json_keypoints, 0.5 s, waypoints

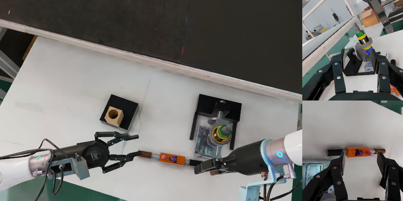R 319 -143 171, -19 44 -88, -15 87 47, 56. L 344 70 230, 40 -92 0, -80 -35 -49, 46. Camera 232 5 931, 34 7 -94, 20 -98 0
{"right": {"points": [341.3, -196.4, 275.9, 324.8, -176.0, 152.9, 313.2, -110.3, 188.7]}, "left": {"points": [296.8, 180.5, 230.1, 318.3, 59.0, 214.1, 370.7, 81.7, 246.4]}}

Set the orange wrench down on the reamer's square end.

{"right": {"points": [354.3, -136.0, 239.6, 359.9, -126.6, 114.2, 308.2, -76.7, 138.6]}, "left": {"points": [296.7, 180.6, 230.1, 318.6, 59.3, 214.2, 370.3, 81.7, 246.2]}}
